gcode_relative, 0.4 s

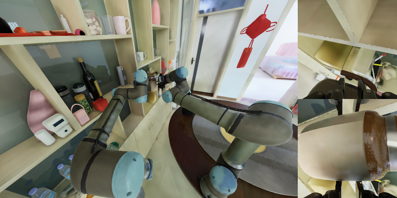R 566 99 562, 63 60 -49, 49 18 85, 22. L 511 212 568, 83 14 -54, 50 26 83, 22. Camera -247 21 915, 82 18 -54, 16 -98 -8

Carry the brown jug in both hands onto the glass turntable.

T1 G91 G1 X3.1 Y-17.2 Z-14.4 A-0.3 B0.4 C-2.0 S21.8
T2 G91 G1 X7.2 Y-15.6 Z-13.9 A0.0 B0.1 C-2.2 S21.8
